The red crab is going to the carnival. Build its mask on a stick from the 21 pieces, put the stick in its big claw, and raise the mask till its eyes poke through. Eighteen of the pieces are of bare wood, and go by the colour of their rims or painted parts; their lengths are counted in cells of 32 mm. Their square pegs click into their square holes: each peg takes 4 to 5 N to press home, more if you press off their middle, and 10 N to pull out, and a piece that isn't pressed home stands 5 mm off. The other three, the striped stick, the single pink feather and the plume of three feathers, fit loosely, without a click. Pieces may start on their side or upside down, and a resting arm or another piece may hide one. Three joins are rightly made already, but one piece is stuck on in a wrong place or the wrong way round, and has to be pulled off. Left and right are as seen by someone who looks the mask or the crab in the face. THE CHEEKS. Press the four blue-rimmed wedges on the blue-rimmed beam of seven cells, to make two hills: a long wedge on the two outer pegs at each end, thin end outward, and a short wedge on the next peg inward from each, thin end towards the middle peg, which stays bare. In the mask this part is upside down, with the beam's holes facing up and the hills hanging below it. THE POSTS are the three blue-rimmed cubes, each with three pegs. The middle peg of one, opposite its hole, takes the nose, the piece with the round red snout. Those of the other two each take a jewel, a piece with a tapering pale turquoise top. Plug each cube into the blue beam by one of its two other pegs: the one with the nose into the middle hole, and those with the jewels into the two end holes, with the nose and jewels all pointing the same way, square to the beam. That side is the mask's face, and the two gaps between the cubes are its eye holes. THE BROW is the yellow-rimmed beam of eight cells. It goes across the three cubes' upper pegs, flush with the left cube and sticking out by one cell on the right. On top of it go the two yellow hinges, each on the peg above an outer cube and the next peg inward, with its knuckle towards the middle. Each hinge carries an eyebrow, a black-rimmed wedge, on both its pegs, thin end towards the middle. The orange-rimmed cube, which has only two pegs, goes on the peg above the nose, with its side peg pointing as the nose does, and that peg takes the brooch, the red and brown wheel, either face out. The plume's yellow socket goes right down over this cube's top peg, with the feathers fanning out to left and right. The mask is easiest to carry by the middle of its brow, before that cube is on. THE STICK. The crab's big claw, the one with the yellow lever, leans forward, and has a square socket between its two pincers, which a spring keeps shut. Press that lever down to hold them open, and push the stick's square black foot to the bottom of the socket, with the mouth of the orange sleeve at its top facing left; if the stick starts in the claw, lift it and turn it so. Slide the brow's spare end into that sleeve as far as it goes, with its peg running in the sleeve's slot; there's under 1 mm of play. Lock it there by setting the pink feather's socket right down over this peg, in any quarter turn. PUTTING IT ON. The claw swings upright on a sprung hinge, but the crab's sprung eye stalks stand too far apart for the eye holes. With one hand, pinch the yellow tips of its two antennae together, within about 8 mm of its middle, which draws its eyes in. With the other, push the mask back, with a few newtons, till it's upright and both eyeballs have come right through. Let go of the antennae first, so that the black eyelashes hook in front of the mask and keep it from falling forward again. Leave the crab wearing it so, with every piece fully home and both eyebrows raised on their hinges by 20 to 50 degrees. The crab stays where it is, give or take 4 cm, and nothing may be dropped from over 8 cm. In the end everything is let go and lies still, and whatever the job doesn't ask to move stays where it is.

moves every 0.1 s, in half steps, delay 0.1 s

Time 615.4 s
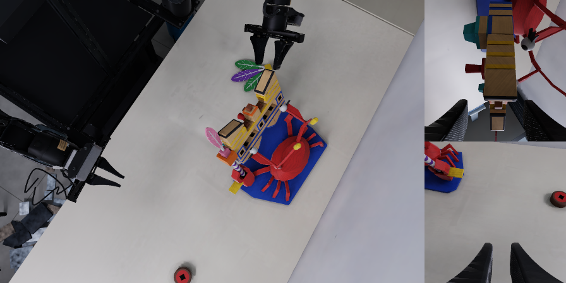C578 R447683265572560466458498409015 L539680339492564424571450451051

L506504484
L504502485
L502500486
L502498489
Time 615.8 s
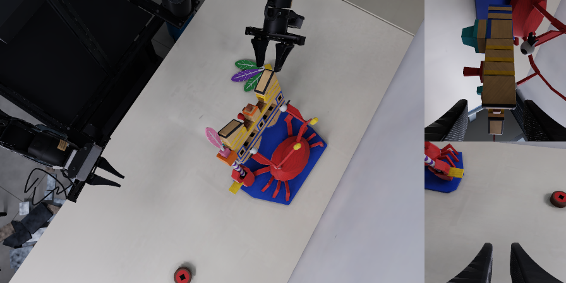C578 R447683265572560466458498409015 L539681338492564423572450451051

L500498490
L500496490
L500496490
L501494492
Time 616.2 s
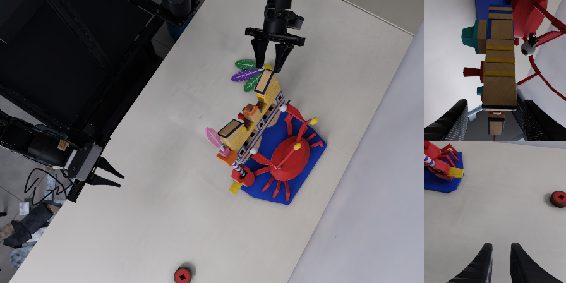C578 R447683265572560466458498409015 L539681338492564423572450451051

L503494490
L503494490
L503494490
L501494492
L501494492
L501496492
L503496493
L501496494
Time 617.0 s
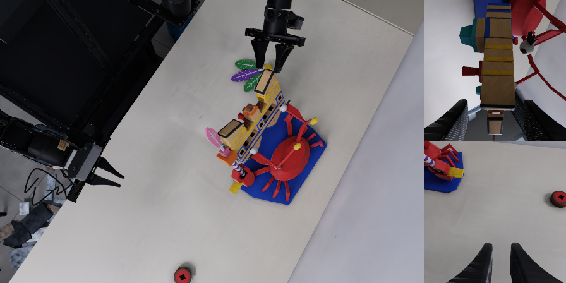C578 R447683265572560466458498409015 L539681337492563423572450452051

L501498494
L501496494
L501496494
L501498494
L501496494
L501496494
L501498494
L501496494
L501502487
L499508481
L500514473
L499518471
L499516471
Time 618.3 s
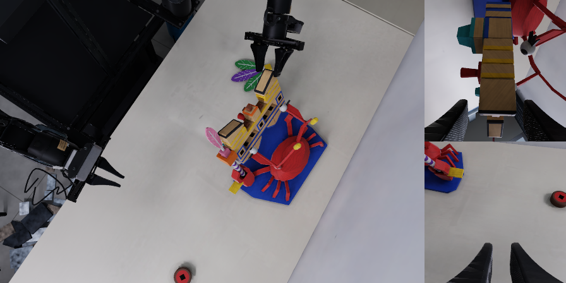C578 R447683265572560466458498409015 L539683335492563423572450452051

L499510478
L502508482
L500508483
L499510481496500498500
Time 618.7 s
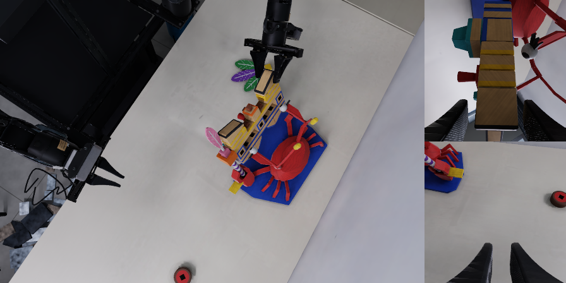C578 R447683265572560466458498409015 L539685332493563423572450452051

L499510481
L500508483
L501506487
L500502490
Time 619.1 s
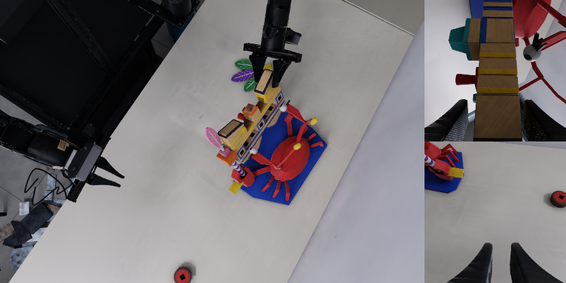C578 R447683265572560466458498409015 L539687329493563422571449452051

L500500493
L501498494497500500460
L501498494497500500460
L501500494497500500464
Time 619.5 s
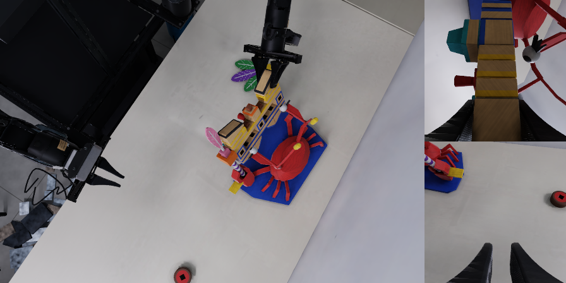C578 R447683265572560466458498409015 L539687329493563422571449452031

L501498494497500500469
L502498496497500500469
L501498494497500500469
L499500496
L501500494
L501498494
L501498494
L501498494
L501498494
L502498496
L499500496
L500498497
L502498496
L499498496
L500498497
L500498497
L499498496500498497490
L499498496502496496490
L496496498510492493490
L493494497517488490490
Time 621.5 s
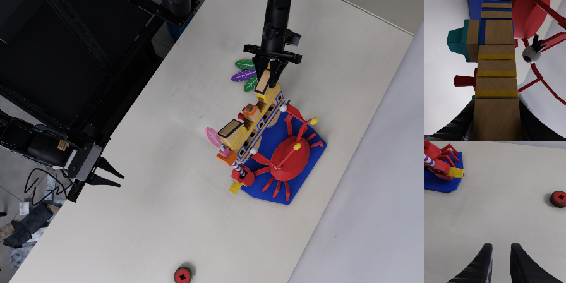C578 R447683265572560466458498409015 L539687329495564423571449453031

L492492499524484485490
L492492499526482484490
L490494497526482484490
L490494497526482484490
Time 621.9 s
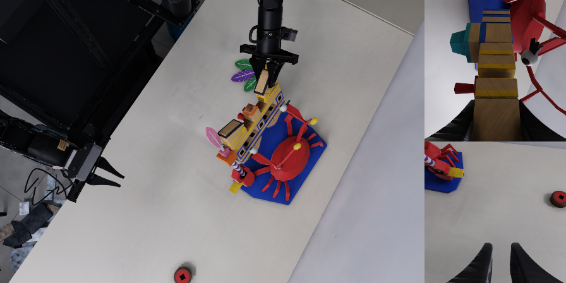C578 R447683265572560466458498409015 L538686329506572431571449452031

L490494497526480484490
L490494497526480484490
L490494497526480484490
L489494495526480484490
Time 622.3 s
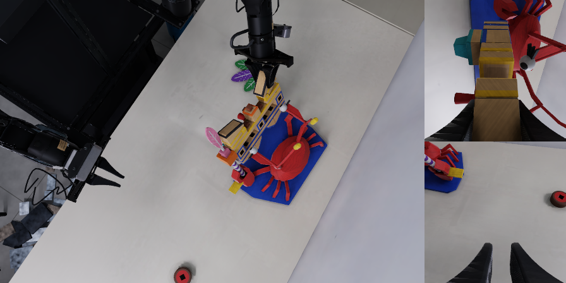C578 R447683265572560466458498409015 L537685329520580444571449452031

L489496495526482484490
L492496496524484482490
L495498496518488487490
L495498496513492491490
